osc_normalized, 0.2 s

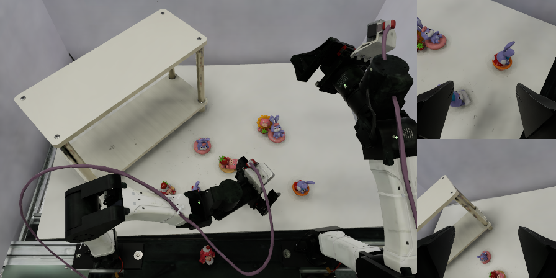R 325 -224 457, 96 26 -12, 18 -87 -46, 83. L 167 -155 154, 55 -82 -18, -83 -56 3, 83. Camera -165 9 952, 51 0 -86, -1 -100 0

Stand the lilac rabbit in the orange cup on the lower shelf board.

[0.000, 0.000, 0.000, 0.000, 0.000, 0.000, -1.00, -0.020, -0.065, -0.080, 0.002, -0.017, -0.031, -1.00]
